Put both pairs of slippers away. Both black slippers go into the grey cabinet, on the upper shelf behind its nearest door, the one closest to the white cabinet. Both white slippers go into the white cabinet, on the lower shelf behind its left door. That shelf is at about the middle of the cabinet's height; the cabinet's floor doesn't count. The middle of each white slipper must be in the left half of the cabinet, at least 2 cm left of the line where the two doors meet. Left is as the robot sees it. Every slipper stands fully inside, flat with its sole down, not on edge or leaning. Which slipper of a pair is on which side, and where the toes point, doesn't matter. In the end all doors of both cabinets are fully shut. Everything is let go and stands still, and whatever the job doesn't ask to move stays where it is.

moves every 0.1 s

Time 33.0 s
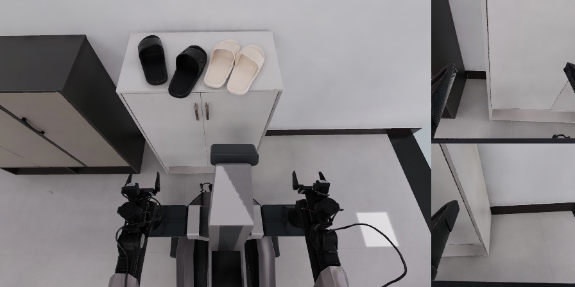C563 R600715327500513599600505499106 L431713323497510599600494504106

R500486495500498500500 L498494499498495501500
R501473490500496500500 L497487497497490501500
R500460488501493501500 L491483502496486501500
R500458489502492501500 L488483507495486501500
R500462490501492501500 L489486509494488500500
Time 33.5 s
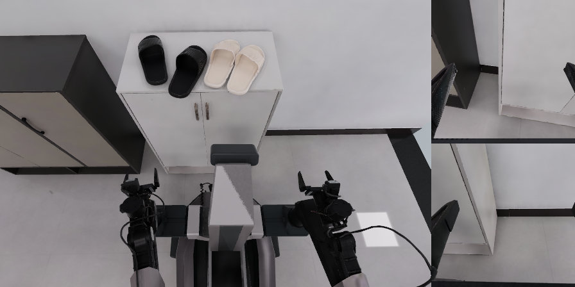C563 R601701322492512599600506507106 L428708324481517597598496520106

R501464494500492501500 L483486516494489500460
R502463497500493501500 L477487523493490500460
R501463499500492501500 L477489527492492500460
R500465502500493500500 L478492529493494500463
R499465505500493500500 L477494530494494500475
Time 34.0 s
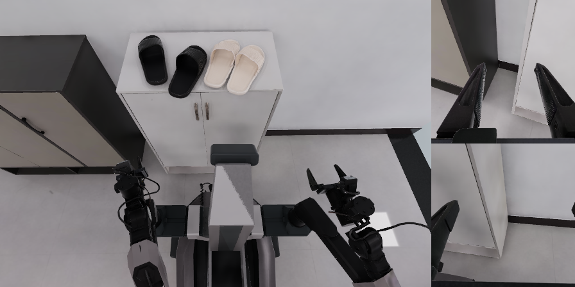C563 R601684321480510598598508519106 L418702336467526591594498534043

R499467507500493500500 L475496530494494500489
R498476506500495500500 L478497520496494500500
R496477508500495500500 L479498520497496500500
R496473511500496500500 L475497522497496501500
R494467513500494500500 L470498526497495500500
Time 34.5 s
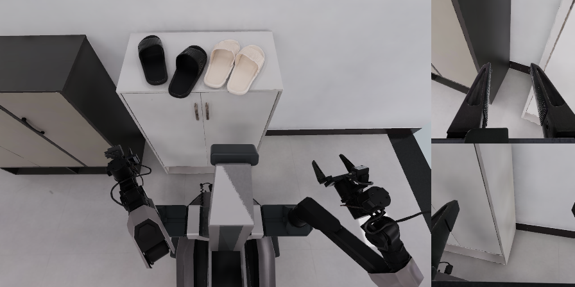C563 R601672324473509596596509526106 L408701345460531587591501541037

R495478510500496499500 L480500518498497500500
R492480511500496499500 L478500515498498500500
R491476513501497500500 L472498516
R490469516501496500500 L463498518498497500500
R492480513 L474500512498497500500
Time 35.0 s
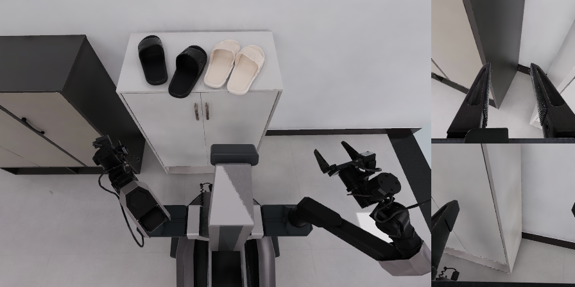C563 R597658329466506594594510534106 L394701354457534584589502545037

R489481513500497499500 L474499510
R488478515501498499500 L469498511
R485471518502498500500 L460499512
R488481514 L473501508
R487483514501500499500 L473500506
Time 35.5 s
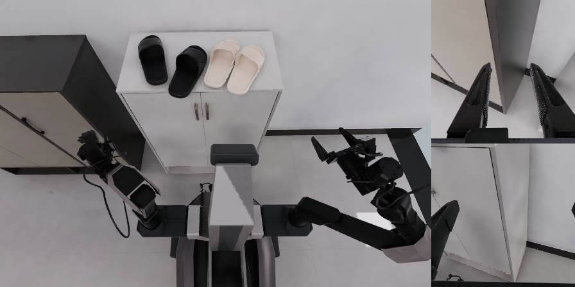C563 R591648335462504592592509538106 L381700358457534583589502545037

R485480516501500499500 L469499507501501500500
R486475520502501499500 L460500508
R489484517 L471502505
R485485517500499499500 L472500504501501500500
R482480520501500499500 L469500505501503500500
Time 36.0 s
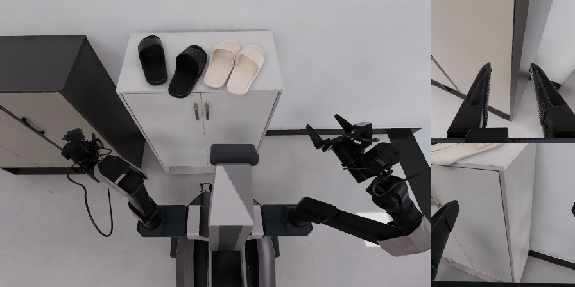C563 R586639341461502592592508539106 L369700360458533585590501544037

R480475523502501499500 L460501505501502500500
R479484518 L471502504
R479487515501498499500 L470501503501501501500
R482486517 L467500503502503501500
R481483518502501499500 L460502503
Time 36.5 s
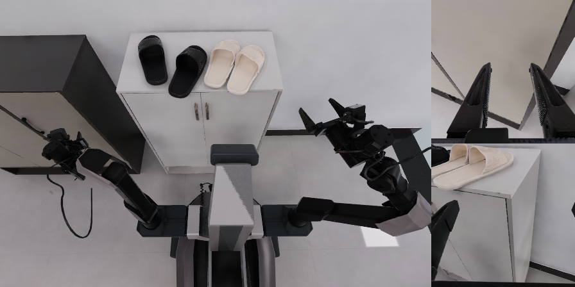C563 R577629350462498592592507538106 L351700362461530587592501540037

R485490514 L471503502501501500500
R482493513500501498500 L472502502502502500500
R480490513501502498500 L467502502502503500500
R475485514502501498500 L460502501502502501500
R480493511 L472503501
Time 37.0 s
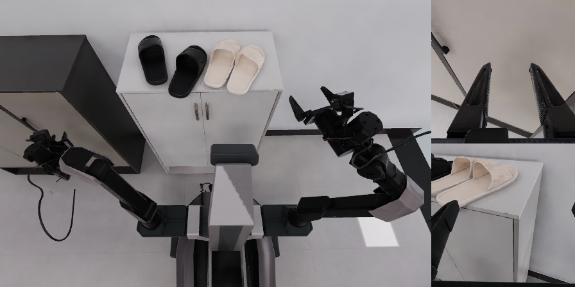C563 R570623355464497593593504536106 L337701362464528589593501537037

R479494510500502498500 L472503501502502500500
R478493510500504498500 L468503501503503500500
R473489509501503498500 L460503500503503501500
R477495508 L472505500
R479497506500501498500 L472503500502502501500
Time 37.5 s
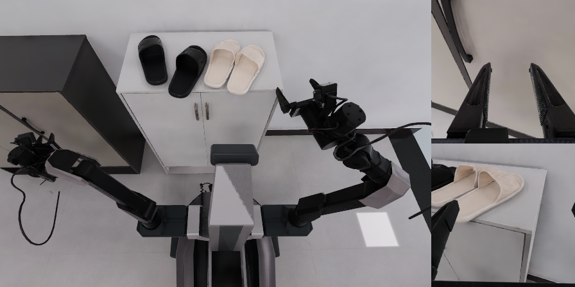C563 R560619359468497595595501532106 L322703362468524592594500533037

R483497505500503498500 L470503500503503500500
R484495504 L467503499503502501500
R485496504500502499500 L472506499502501500500
R490499503 L485502501
R495500501 L488500501501502501500
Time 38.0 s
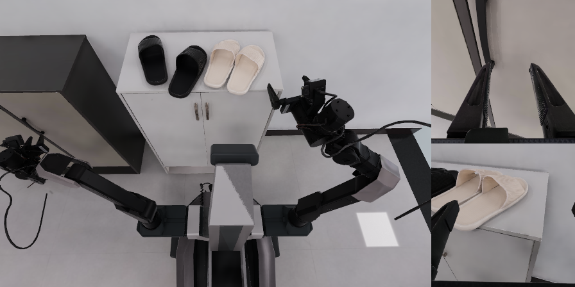C563 R554618360471497596596500529106 L310704362470520593595501530037

L488501501
L486502499
L489504499501501499500
L491502500
L491502501
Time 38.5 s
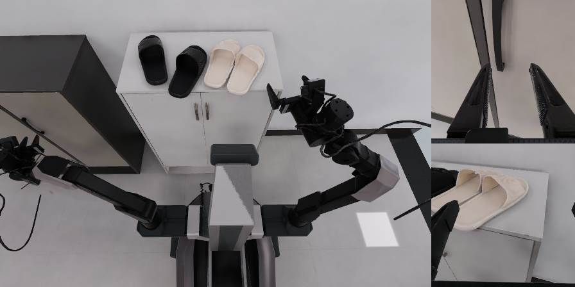C563 R554617361471497596596500529106 L305704361472519594596501529037

L492501501501501500500
L493501501
L493502500
L496501500
hold
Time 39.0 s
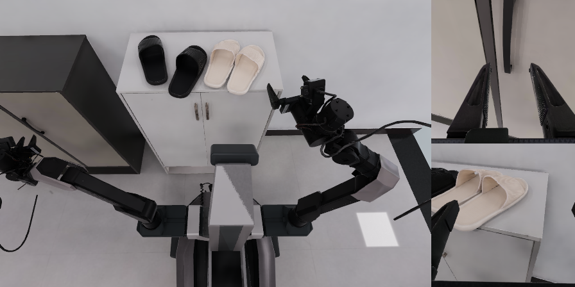C563 R554617361471497596596500529106 L302704361472518594596501528037

hold
hold
hold
hold
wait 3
R493498503501494500500 L498502510
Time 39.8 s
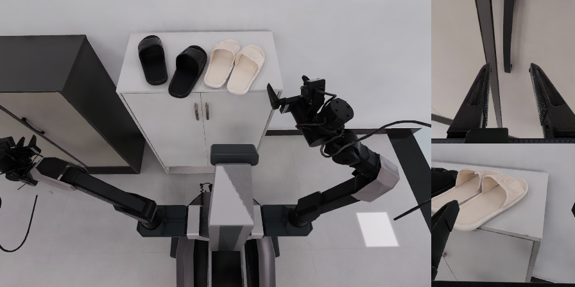C563 R554617360469496595595500531106 L302705361472518594596501528037

R487496505501488500500 L495504520
R485495509500485500500 L494505526
R482495511500483499500 L494506528
R482495512500482499500 L493505526
R481496513499482500500 L493504526
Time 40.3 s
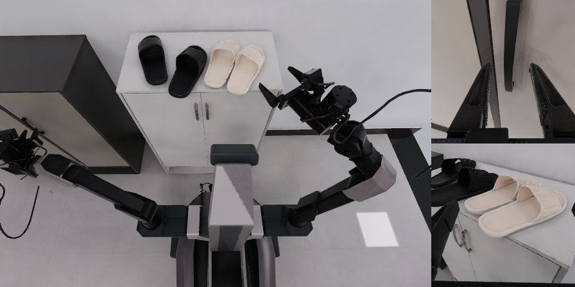C563 R545614362440495580580499560106 L299707372473518594596500528037

R482497514499482500500 L496503516501500500463
R482498514499482499500 L499501507501500501463
R483500515499483499500 L501499487499494501477
R483500515499483500500 L505498471499490500490
R486503514499486500500 L508501461498487498490
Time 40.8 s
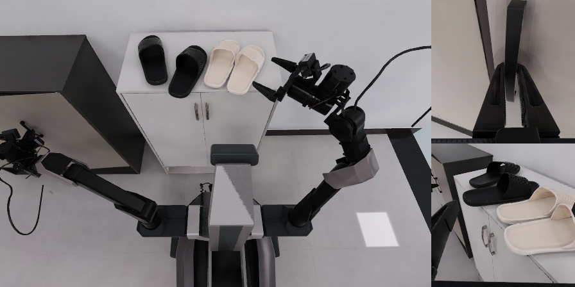C563 R536611364416494555555499584106 L298708369463518591593501537011

R489505514499490500500 L510500460498487498490
R491505510499492500500 L511501464498488498490
R495503507499496500500 L514501465499488498490
R498502505 L516501464499487498490
R499502503 L517501465498488497490
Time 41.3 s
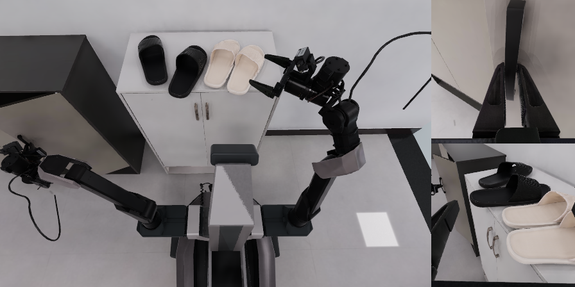C563 R534612367412495547547499588106 L304708352445521581583501556011

R499501502 L519501467498488497490
L522501467499487498490
L522501468499487498490
L525501470499487497490
L527501471499487497490
